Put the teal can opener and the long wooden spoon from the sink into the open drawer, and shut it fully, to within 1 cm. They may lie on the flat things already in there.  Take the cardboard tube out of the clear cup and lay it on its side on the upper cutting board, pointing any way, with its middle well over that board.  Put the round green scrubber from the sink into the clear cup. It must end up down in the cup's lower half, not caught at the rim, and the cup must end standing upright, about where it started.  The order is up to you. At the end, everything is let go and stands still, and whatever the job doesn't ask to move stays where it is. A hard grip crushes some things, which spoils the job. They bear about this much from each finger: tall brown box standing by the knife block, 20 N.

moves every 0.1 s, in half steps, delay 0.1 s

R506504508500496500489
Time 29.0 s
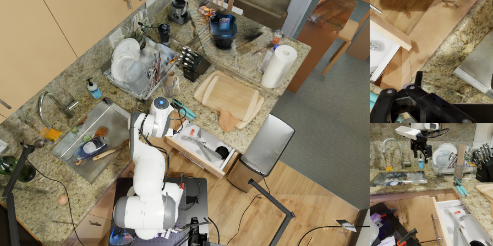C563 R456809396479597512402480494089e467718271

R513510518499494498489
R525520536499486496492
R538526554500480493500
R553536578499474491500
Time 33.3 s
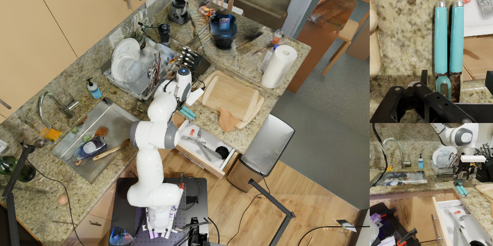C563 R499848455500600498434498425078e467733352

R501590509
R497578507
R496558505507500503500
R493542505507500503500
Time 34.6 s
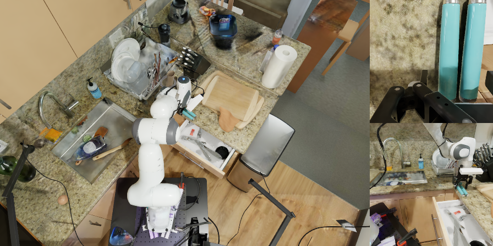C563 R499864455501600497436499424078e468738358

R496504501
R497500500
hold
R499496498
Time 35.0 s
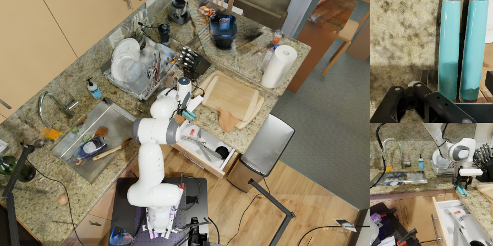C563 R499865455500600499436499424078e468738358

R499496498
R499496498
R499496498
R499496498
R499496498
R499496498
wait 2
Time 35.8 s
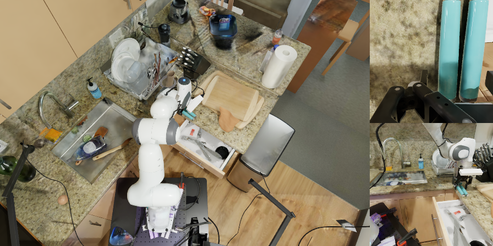C563 R499865456500600500436500423078e468738358

hold
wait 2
R500500500500500500460
R500500500500500500460
R500500500500500500460
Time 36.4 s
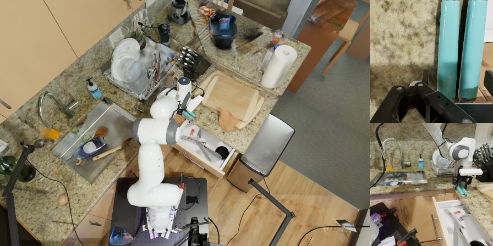C563 R499865455500600500436499423070e468738358

R500500500500500500460
R500500500500500500460
R500502500500500500460
R500502500500500500460
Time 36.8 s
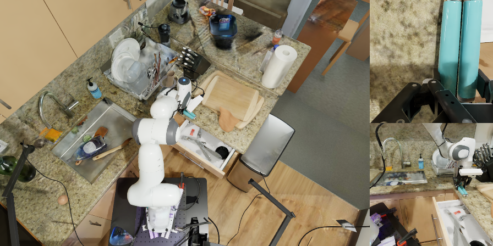C563 R499865455500600500436499423050e468738358

R500502500500500500460
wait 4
R500488500
R500474500
R500446497
R502418496
R511394480502500496490
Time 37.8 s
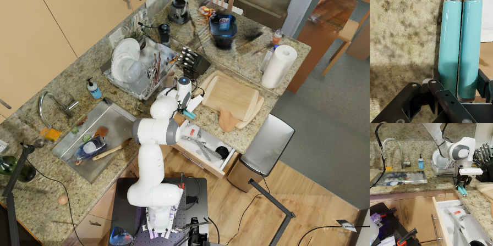C563 R498864455499600500436499423050e468737357

R519380465504500495490
R536396433507500490490
R548418405508502487490
R560452374513502484490
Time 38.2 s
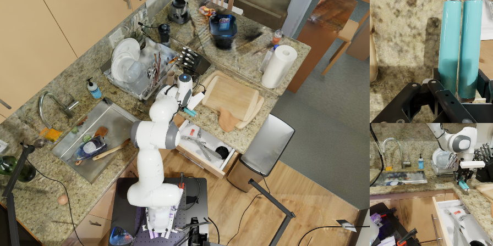C563 R501851452500600503436502423050e468730349

R566480355516500481490
R569496341519500479490
R568502332522500479490
R564502335523500481490
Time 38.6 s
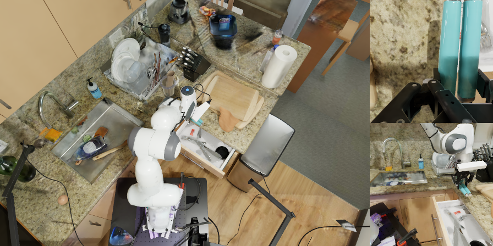C563 R512850433509599509436513424050e470722335

R563500340524500483490
R555512363524500485490
R550524387522502487490
R540548425519502489490
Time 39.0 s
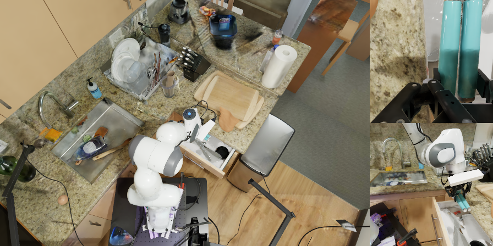C563 R522855409517597518439525425050e473717323

R535566456516502491490
R530582491511502495490
R531596512507500495490
R531598530504498495490
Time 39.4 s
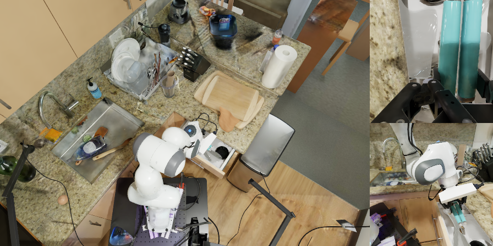C563 R525865399520595524438532428050e476718326

R533596540
R536584548
R538574554
R539566556
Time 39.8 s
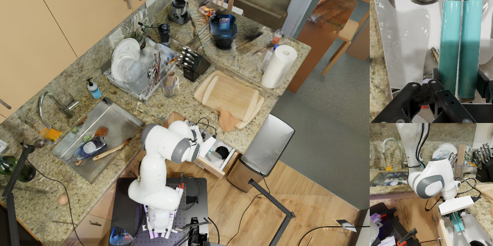C563 R526879399520595524439531427050e481726340

R539560556505502497490
R536548551506504498490
R532538546506504498490
R527522538506504498490
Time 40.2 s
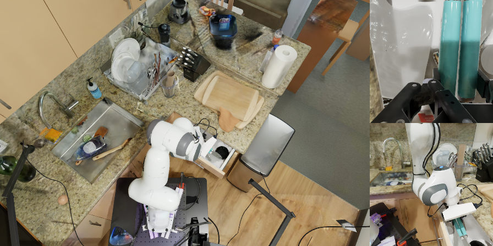C563 R529888403521595524440532426050e485733349

R521508534506504498490
R518500529506504498490
R515494528506504498490
R514494527506504498490
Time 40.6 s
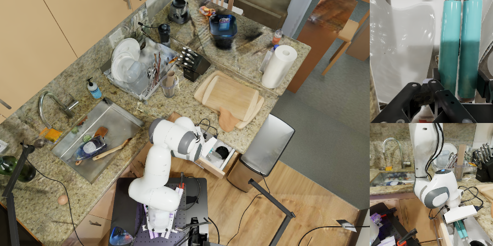C563 R530891404521595524440532426050e486736352

R514494527506504498490
R513496522
R509500516
R505502507
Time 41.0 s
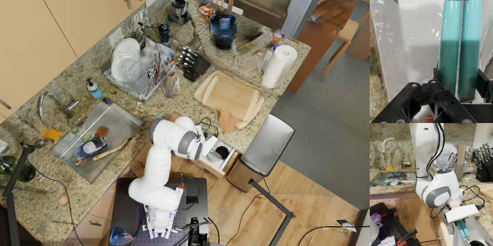C563 R531890406522594526439534428050e486737352

hold
hold
hold
hold
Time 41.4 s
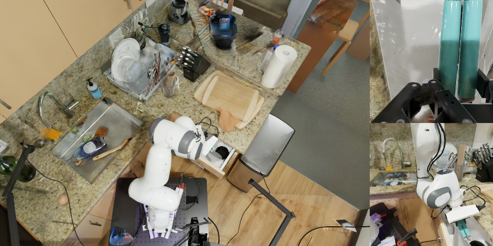C563 R532890407522594526439534428050e486737353

hold
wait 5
R499498498500500500514
R499498498500500500510
R499498498500500500510
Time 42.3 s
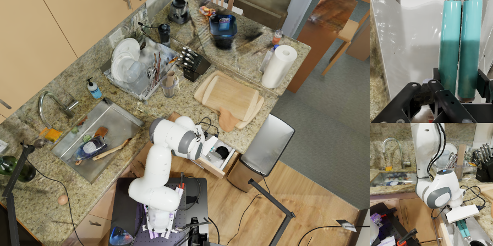C563 R532890407522594526439534428056e486737353

hold
R498502494
R497504492
R497504492
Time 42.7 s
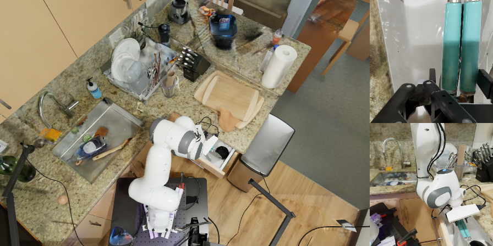C563 R532890408522594527439535429060e486737352

R497504492
R498504494
R499502496
hold
R497488492
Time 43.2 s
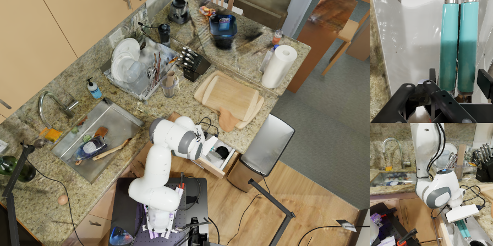C563 R531890407522594527439535429060e486737352

R492474489
R486448480
R479424473
R476400470
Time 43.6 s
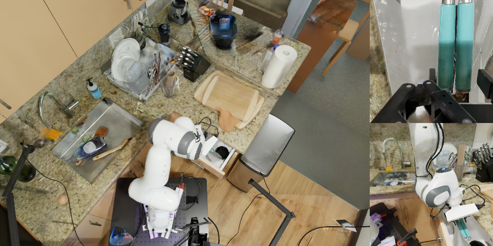C563 R531887406522594526439534429060e485734349

R472386468
R467368474
R463354482498500501500
R439364497500510503500
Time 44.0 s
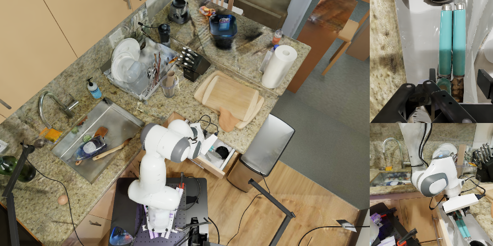C563 R529873403523594525438534429060e479724337

R415376511502520506500
R379412529504534509500e494462374
R356436543503548510500e498476411
R338458555504560509500e487488453
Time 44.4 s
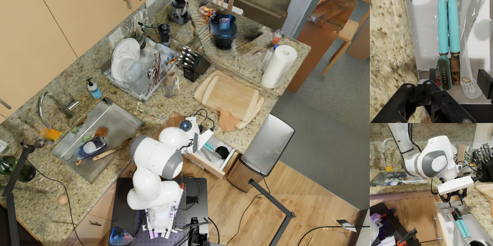C563 R518858404522595523432532434060e472716320

R332470567503566508500
R333480572503568505500
R339488570502568503500
R340494564501570504500
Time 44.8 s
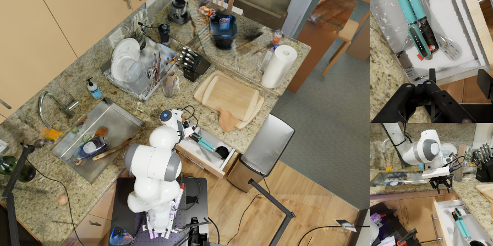C563 R492854411522596516413527459060e469715315

R339498560501570504500
R336504552501572504500
R333506547501572504500
R331508538500572503500
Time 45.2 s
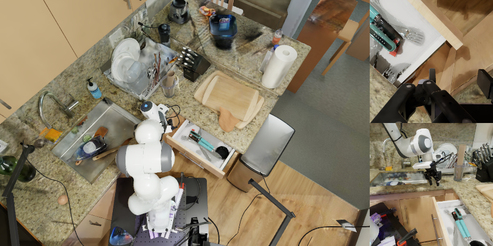C563 R465852416521597509403522492060e462715319

R329508532500572503500
R329508521500572503500
R327508515501572504500
R326508503501572504500
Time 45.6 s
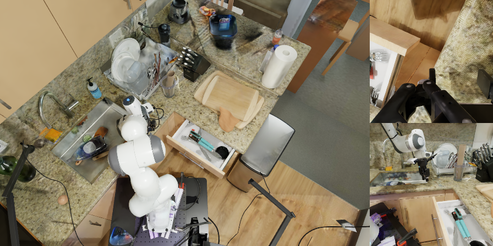C563 R435852416517599500406516531060e452717324

R326510496501570504500
R328510485501570504500
R327510478501570504500
R333512471500568503500
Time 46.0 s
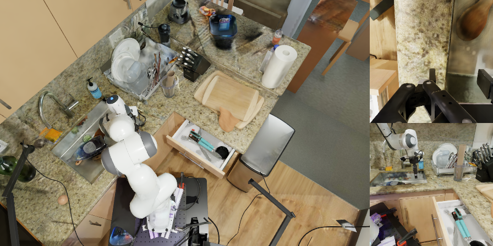C563 R412852412512599496420512558060e446719326

R338512468500566503500
R356530470500558503500
R372546471500552503500
R403576480500542500500
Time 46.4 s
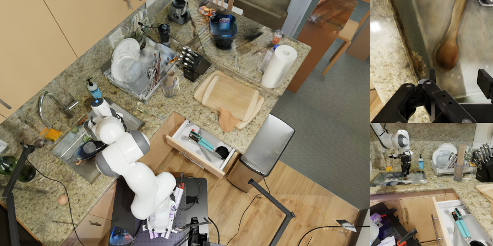C563 R388853404506600492441510580060e439721327

R427598493503532500500
R453606506504522499500
R472604512504514499500
R483584517503510498500
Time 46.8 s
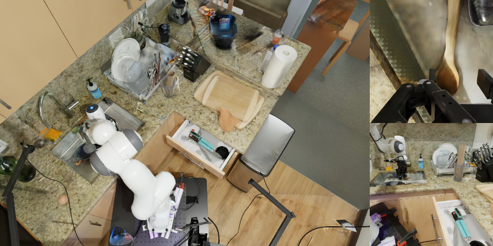C563 R379866399504599491453510588060e431726330

R487564519504506499500
R485540520
R483522522
R484514519
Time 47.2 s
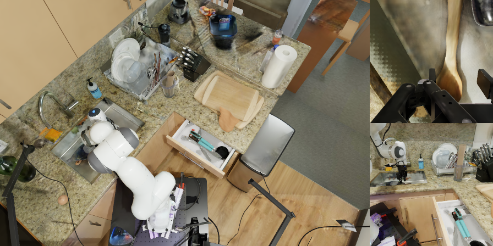C563 R379872399504599491455510589060e428729333

R484512519
R486512518
R487512516
R489512515
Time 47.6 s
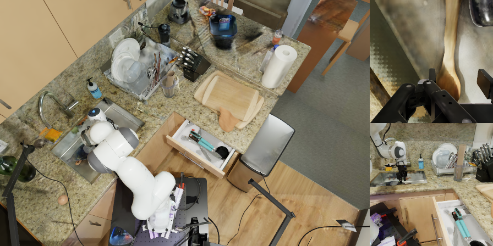C563 R378872400504600491455510589060e427729333

R493512510
R495508506
R497504502
hold
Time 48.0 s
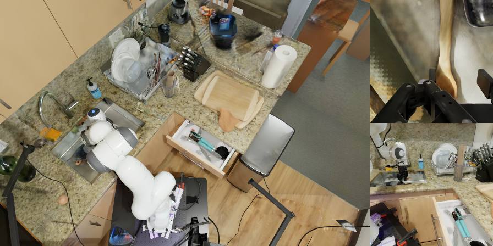C563 R377874402504600492456509589060e426731334

hold
R500496497
R502496496
R503496498
R503496498
R503496498
R503496498
R503496498
R502510496500500500490
R502524496500500500490
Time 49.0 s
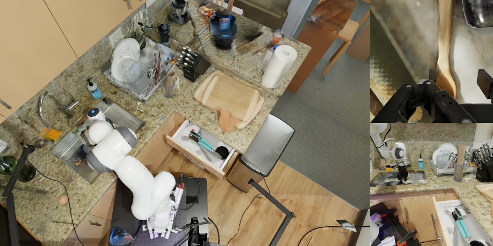C563 R376874402504600492456509589058e425731334

R503554493500500500493
R501582492
R503608490
R505624489
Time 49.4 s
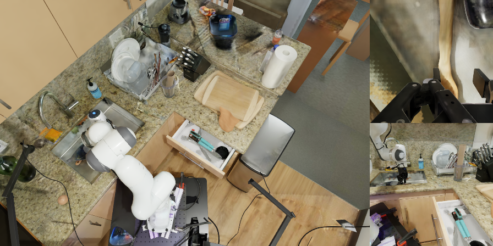C563 R377879401504600492457508590049e423733336

R506618491
R507606495
R504582499
R501562504
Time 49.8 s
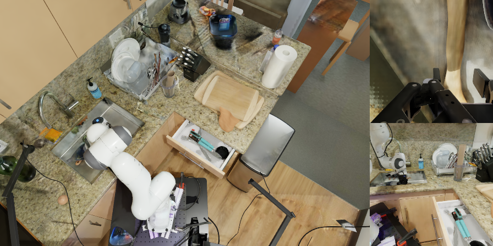C563 R378894398505600493458509590049e417740340

R499544506497494502500
R498534504497494502500
R496526505498496504500
R496520505
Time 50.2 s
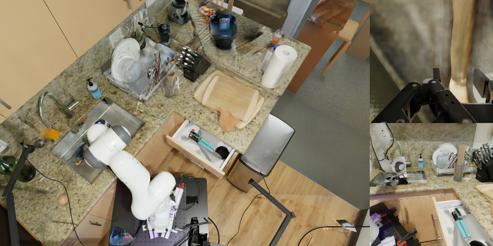C563 R379900397505600492457509590049e415744342

R495516506
R496512505
R496512505
R496512505
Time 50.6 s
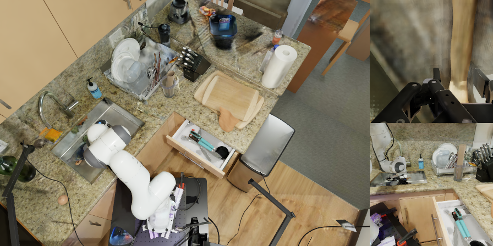C563 R379901397505600492457509590049e415745343

R497512507
R499510506
R498506504
hold
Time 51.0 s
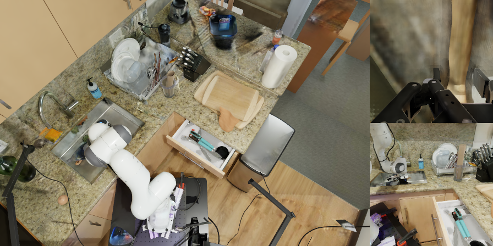C563 R379902398504600492456509589049e416745344

hold
hold
hold
R503498498
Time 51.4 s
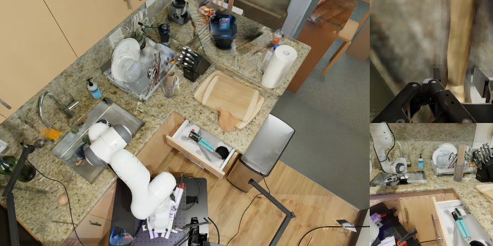C563 R378903398503600492456509589049e416746345

R503498498
R503498498
R503498498
R503498498
R503498498
R503498498500500497460
R503498498502500499460
R503498498502500499460
R503498498502500499464
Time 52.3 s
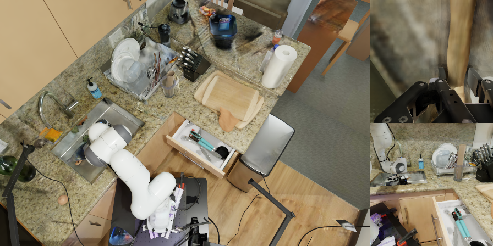C563 R378903398503600492456509589031e415746345

R502498499502500499475
R502498499500500500475
R503498498499500498475
R503498498
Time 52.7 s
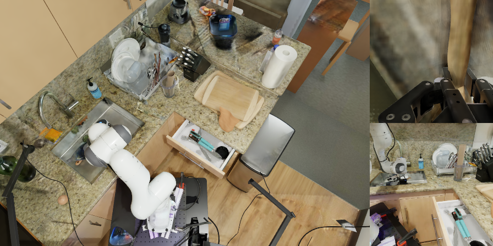C563 R378903398504600492456509589025e415746344

R502498499
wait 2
R504484499500498500490
R504472499500496500490
R506444501500490500490
R507418503500484500490
